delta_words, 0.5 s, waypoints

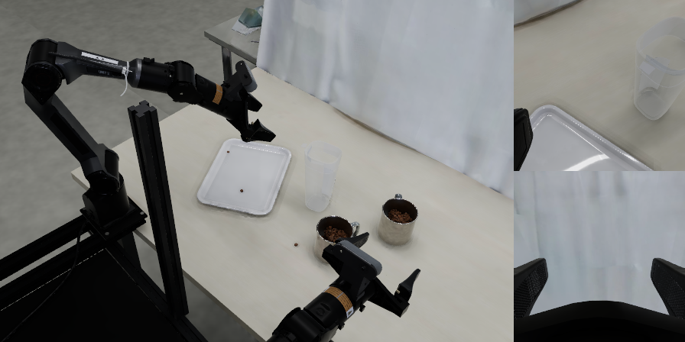R 228 737 568, 71 9 70, -70 -4 71, 100. L 12 730 946, 74 63 24, 26 6 -96, 100. Camera 967, 0 68 73, 100 0 0

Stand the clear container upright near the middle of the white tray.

L right 116 down 63 near 35 tipnear 5 cw 8 tipleft 9
